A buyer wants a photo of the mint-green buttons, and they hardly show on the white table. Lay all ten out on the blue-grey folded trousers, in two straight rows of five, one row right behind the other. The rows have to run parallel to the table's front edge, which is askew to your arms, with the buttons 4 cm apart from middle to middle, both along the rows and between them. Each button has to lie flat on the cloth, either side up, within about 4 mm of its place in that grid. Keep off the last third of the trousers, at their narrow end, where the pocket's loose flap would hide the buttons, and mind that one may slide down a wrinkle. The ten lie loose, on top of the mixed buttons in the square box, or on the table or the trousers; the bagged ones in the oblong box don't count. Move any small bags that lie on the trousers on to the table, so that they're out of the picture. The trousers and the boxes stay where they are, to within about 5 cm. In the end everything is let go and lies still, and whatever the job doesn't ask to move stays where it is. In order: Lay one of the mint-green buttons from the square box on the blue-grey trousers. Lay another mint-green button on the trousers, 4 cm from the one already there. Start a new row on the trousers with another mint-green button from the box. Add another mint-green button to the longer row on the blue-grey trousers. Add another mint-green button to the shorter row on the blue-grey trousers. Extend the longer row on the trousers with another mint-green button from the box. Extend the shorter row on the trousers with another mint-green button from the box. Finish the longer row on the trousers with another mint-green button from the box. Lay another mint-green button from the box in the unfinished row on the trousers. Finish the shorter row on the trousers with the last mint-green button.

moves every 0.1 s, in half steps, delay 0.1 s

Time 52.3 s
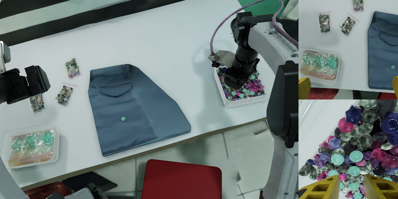C562 R553671347500600499560501580028 L410607316486588545595499532094

R498516504
R498516502
R498514502
R498514500
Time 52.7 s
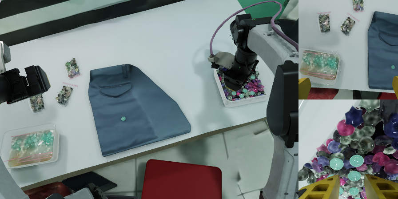C562 R553673348500600500560500580028 L410607316486588545595499532094

R500512500
R500510500
R498508500
R500508500
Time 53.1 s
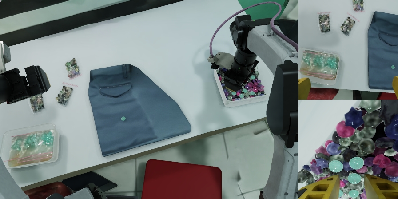C562 R553673348500600500560500580028 L410607316486588545595499532094

R498506500
R498506500
R498506500
R500506500
R500506500
R500506498
R500506498
R500506498
R500506498
R500506498
R500506498
R500506498
R500506498
R500506498
R500504498
R500504498500500500480
R500504498500500500480
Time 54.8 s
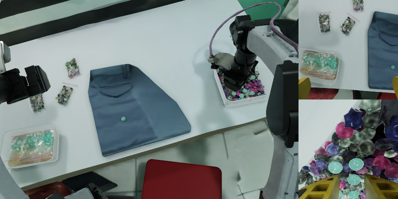C562 R553674348500600501560499580019 L410607316486588545595499532094

R498504496498500502490
R499504494
R499504494
R499504494
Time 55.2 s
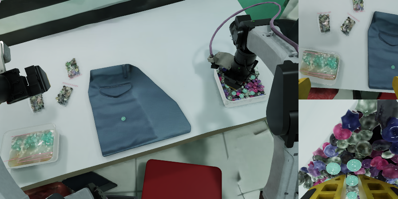C562 R553674348500600501560499580013 L410607316486588545595499532094

R499470494498500502505
R499436494
R504396498
R509364505
R459384485502502502500
R406422457
